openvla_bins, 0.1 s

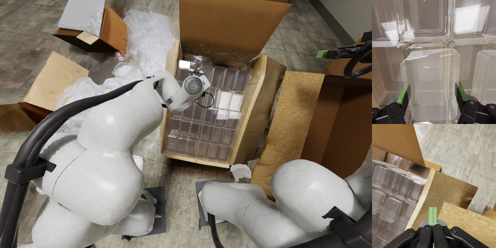R 529 -272 499, -29 -38 88, 94 -27 19, 0. L 41 -192 808, 4 -15 99, 99 17 -1, 73. Camera 1110, 6 -43 -90

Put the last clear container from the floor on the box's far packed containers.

128 128 128 128 128 128 0 128 128 128 128 128 128 94
